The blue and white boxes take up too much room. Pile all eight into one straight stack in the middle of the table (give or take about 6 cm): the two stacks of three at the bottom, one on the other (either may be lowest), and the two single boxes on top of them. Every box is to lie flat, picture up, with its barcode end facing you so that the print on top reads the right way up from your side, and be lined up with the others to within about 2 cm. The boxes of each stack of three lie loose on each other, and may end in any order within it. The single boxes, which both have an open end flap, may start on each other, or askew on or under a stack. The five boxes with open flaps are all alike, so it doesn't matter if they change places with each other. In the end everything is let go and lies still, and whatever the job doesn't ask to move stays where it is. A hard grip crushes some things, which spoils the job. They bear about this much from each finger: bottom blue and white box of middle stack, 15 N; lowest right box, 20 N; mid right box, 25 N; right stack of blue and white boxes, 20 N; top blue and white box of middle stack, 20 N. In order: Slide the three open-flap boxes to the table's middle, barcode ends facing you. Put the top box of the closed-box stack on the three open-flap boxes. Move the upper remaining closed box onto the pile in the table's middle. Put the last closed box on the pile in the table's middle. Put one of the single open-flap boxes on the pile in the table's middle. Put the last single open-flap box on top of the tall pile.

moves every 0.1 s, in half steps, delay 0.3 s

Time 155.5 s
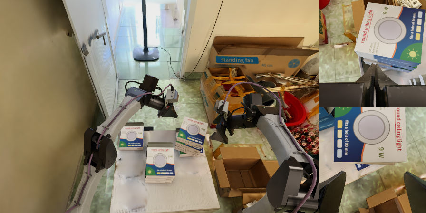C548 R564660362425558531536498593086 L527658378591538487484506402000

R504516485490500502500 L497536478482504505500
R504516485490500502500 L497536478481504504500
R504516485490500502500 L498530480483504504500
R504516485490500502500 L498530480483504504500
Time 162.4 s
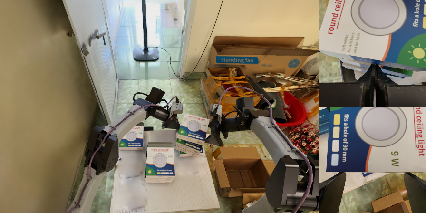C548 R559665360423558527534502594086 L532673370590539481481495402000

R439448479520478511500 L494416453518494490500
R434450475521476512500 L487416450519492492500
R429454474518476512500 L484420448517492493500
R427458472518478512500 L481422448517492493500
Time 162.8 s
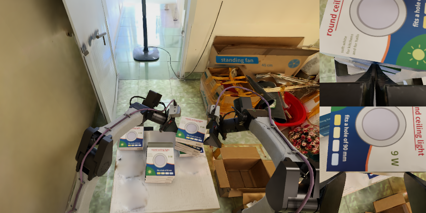C548 R555664357422559523530503595086 L529672366590541485485496401000

R422458476521478512500 L475428447517490493500
R418456479524480513500 L470430446516490491500
R412452478525480515500 L464432447519490492500
R408450479526482513500 L459432451520488491500
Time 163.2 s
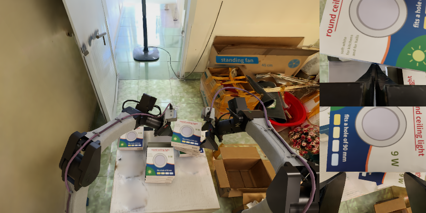C548 R549663352421559516523504597086 L521670359588547492493496400000

R405450478526484513500 L454436451518490490500
R404450481527484515500 L451440454515490490500
R418450491526488516500 L464442466515492487500
R417452489525488519500 L463448460512492489500
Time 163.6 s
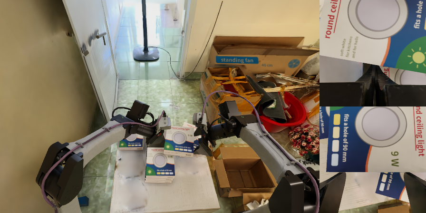C548 R540663345420559509515504599086 L511670349585553498501496400000

R415452486525488519500 L460454457510492490500
R416450488525488519500 L462456456509494492500
R417446489526488521500 L467456460510496490500
R423446495526488521500 L474458467511496488500
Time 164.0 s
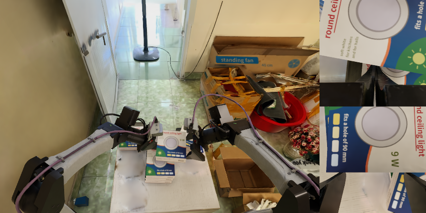C548 R531663339419559506510504599086 L502669342583556504507497400000

R426448495528488522500 L479462470513498486500
R431446499528490522500 L487462477513500486500
R441444507529492521500 L496460488513500484500
R449448514529492521500 L505462497515502483500
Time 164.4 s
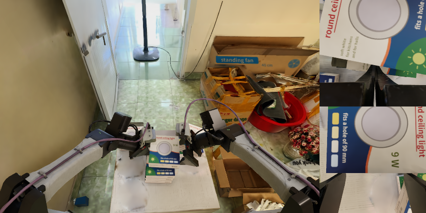C548 R524664334419559502505504600086 L495669336581559508512497401000

R454452515528492522500 L510464500516504481500
R454456515528492522500 L513466505516504481500
R457458515528492522500 L515466507518504480500
R457458515528490522500 L515464511520504479500
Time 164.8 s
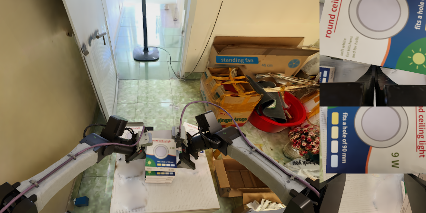C548 R521665331420560500504505600086 L492669333580559509513497401000

R457458515528490522500 L516462513521504478500
R457454515528492522500 L517458515521504478500
R457452515528492522500 L517454515521504478500
R458448517528492522500 L517450515521504478500
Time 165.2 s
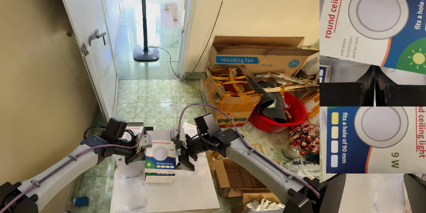C548 R520667331420560500503505600086 L491672332580560508513496401000

R459444518528492522500 L519448516521504478500
R459444518528492522500 L519448516521504478500
R458444517526492523500 L519448516521504478500
R458444517526492523500 L519448516521504478500
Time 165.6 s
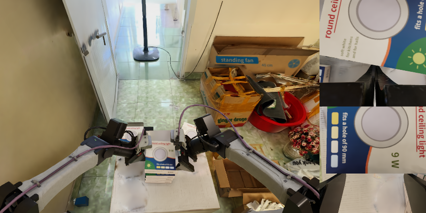C548 R520668330420560499503505600086 L491673332580560508514496401000

R458444517528492522500 L519448516521504478500
R456454521525492522500 L518456519521504478500
R454462525525492522500 L519466521521506478500
R453474527524492520500 L518478522521506478500
R452482529521492520500 L516486520518506480500
R452480526521492520500 L516482520518508480500
R454478525521492520500 L517484517516508481500
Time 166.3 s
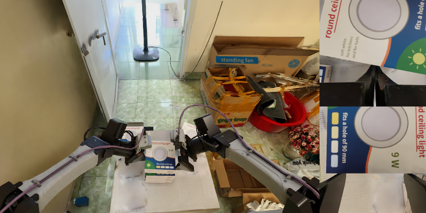C548 R520668331420560500503504600086 L491673332580560509514497401000

R455474524521492520500 L519486516516508481500
R454476522521492520500 L517488515515508483500
R456472521521492520500 L517484515515508483500
R456470521521492520500 L518484512513508484500
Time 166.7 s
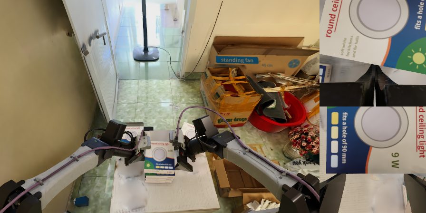C548 R519671332420560500503504600086 L490676333580559510514497401000

R458472520521492520500 L517486510513506484500
R458474517520492518500 L516490509511506485500
R458472517520492518500 L516488509511506485500
R459470518520492518500 L516484509511506485500
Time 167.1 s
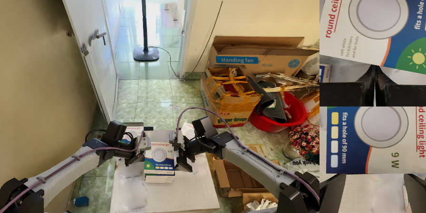C548 R519673332420560500503504600086 L490678333580560510514497401000

R459470518520492518500 L515482511511506485500
R459470518520492518500 L516482509511506485500
R459470518520492518500 L516482509511506485500
R459470518520492518500 L516482509511506485500
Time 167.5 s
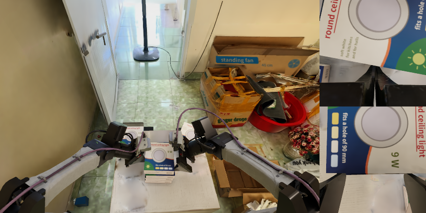C548 R519674332420560500503504600086 L490679333580560510514497401000

R458470517520492518500 L516480509511506485500
R458470517520492518500 L516480509511506485500
R458468517520492518500 L516480509511506485500
R464474515517494515500 L513482508510504486500
R469478514515494514500 L509484506509504489500
R478486510511496509500 L502490503507502493500
R487496506508498504500 L496498501505500497500
R499496503507498503500 L483502497504500499500
R512498496504498499500 L471504493501502502500
R529488499 L457498501501504502500
R543482499503500501500 L445492509500506500500
R555470513504506502500 L448480551502508496500
R556458522505510504500 L460470583504512492500
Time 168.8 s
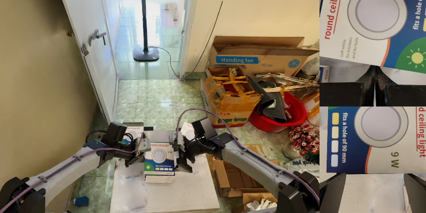C548 R520674331420560499502504600086 L490679332580559508512497401000

R557448529509512506500 L482472605503516491500
R558440538512514506500 L495474601500516490500
R560438544515516507500 L523472589499518488500
R562442547513516505500 L542472578496516488500
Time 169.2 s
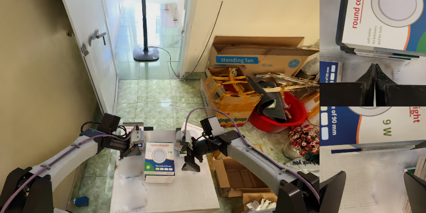C548 R530676334422562501508508599086 L485675342583556504507497400000

R564446546513516505500 L561474560495516489500
R561450546512514504500 L576476547493516490500
R560458544509514503500 L590480532492518491500
R558466545509514503500 L593482528490516492500
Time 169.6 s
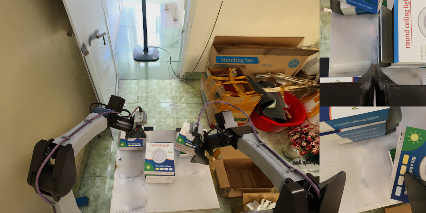C548 R541671341422561512520507598086 L491670360587550498498500400000

R555476544507514503500 L585490524488512494500
R552478544507514503500 L578494524487510495500
R545480544508512502500 L567502527488508496500
R542484544511510502500 L561508528491508497500
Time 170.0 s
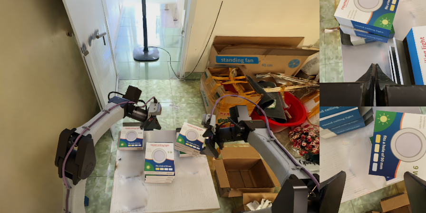C548 R553667348424561522531504595086 L510666367589544487485502401000

R532498536511508502500 L544526525490504500500
R526510533511506502500 L532540522491502501500
R513516523508502502500 L509546513491498504500
R503520515508500502500 L492542510491496504500
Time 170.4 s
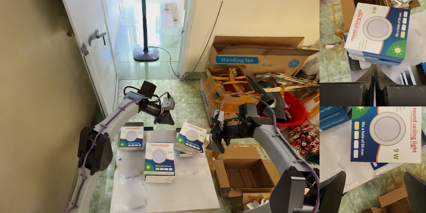C548 R561668353426561528539504592086 L525664372590538480476504403000

R498514511508498502500 L484528509493494505500
R499504513508498502500 L482524510493494505500
R500496517510498500500 L485518513496494505500
R499494516510498500500 L484512516498494504500
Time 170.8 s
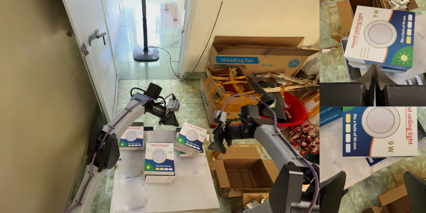C548 R564671354426561529541506591086 L529669372589538476474501404000

R499492516510498500500 L484512516498494504500
R499492516510500500500 L484512516498494504500
R499492516510500500500 L484512516498494504500
R499492516510500500500 L484512516499494503500
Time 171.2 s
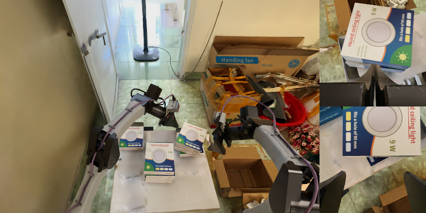C548 R564672354426561529541506591086 L529670372589538475474499404000

R499492516510500500500 L487512514498494504500
R499492516510500500500 L488512511
R499492516508500502500 L488512511
R497492514508500502500 L488512511
R497492514508500502500 L488512511
R497492514508500502500 L489512512
R497492514508500502500 L488512511
R497492514508500502500 L490510510
R498494511508500502500 L493510507
R498494508506500501500 L493510507
R498496504 L493510507
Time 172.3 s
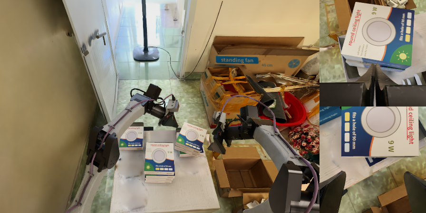C548 R564672355426561530541505591086 L529670372589538476474499403000

L493510507
L493510507
L493510507
L493510507
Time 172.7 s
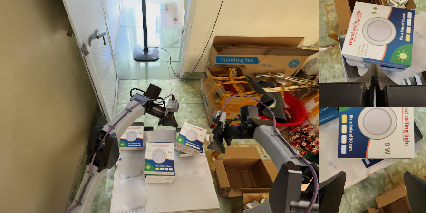C548 R564672356426560531541502591086 L528670372589538476475499403000

L493512507
L495510506
L495510506
L496510505
L498510504
R500512510504500499500 L500522510503500501500
R498526518507500500500 L503532515
R495546518 L505546514
R496558515 L507550510506500498500
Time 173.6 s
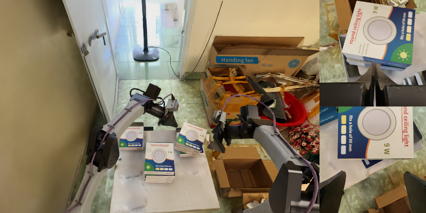C548 R563672356426559532541502591086 L528670373589538476475498403000

R494554512500500500500 L506540505506500498500
R491544508 L508530504508500497500
R490530510500500500500 L512510506510500498500
R490528507 L512510504508500497500
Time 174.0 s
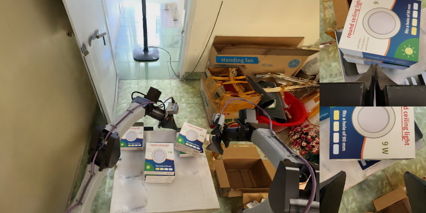C548 R563678357426559533542501591086 L528678373589539475475495403000

R490524507 L513502501508500497500
R491520504496500498500 L513502498
R491516504 L513496498
R491514504 L516488499507500500500
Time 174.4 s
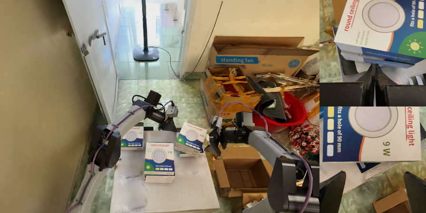C548 R562682358426558534542501591086 L528682373589538476475496403000

R492512506 L519484496507500500500
R492512506 L520484494507500500500
R493514507 L522482492508500497500
R493514507 L522482492508502497500
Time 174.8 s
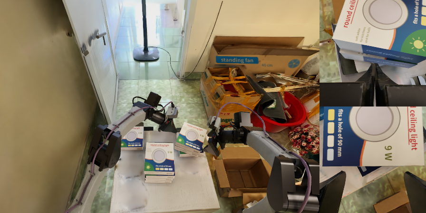C548 R561682358425558533541502591086 L529684373589538476476495403000

R490508510501498497500 L526476485507504495500
R485502510503496501500 L531464478507508493500
R482494513505494504500 L537458469508510490500
R473486514509492506500 L541452464506512488500
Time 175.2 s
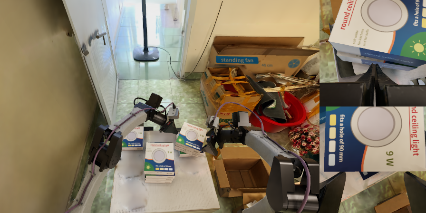C548 R559682359425557532541502591086 L530685372589539476476494403000

R472470512509490506500 L537432465505514487500
R467450513511488509500 L538410459506516484500
R469428512511488509500 L536394458506516484500
R468408510514488510500 L536382458506516484500
